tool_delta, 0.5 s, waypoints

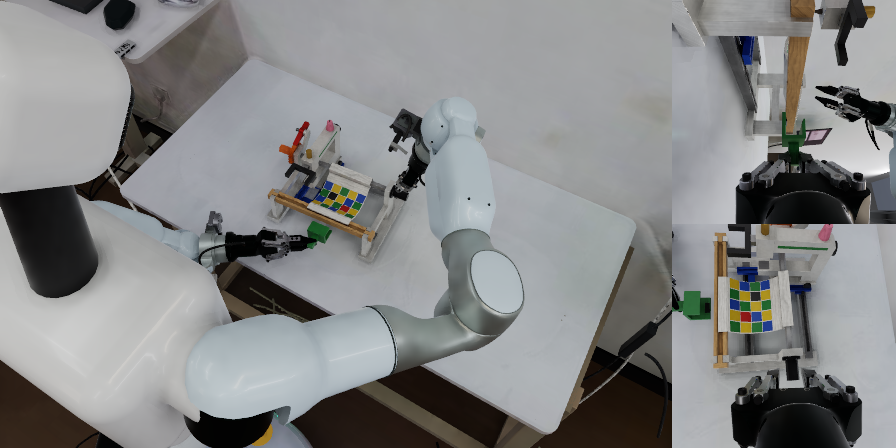R 127 1015 769, -20 94 28, 51 -14 85, 32. L -75 1093 668, 100 -1 5, -1 -100 0, 14. Camera 1183, -2 84 55, 100 2 0

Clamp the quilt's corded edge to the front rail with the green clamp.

R494509509507494494499 L500500500500500500486
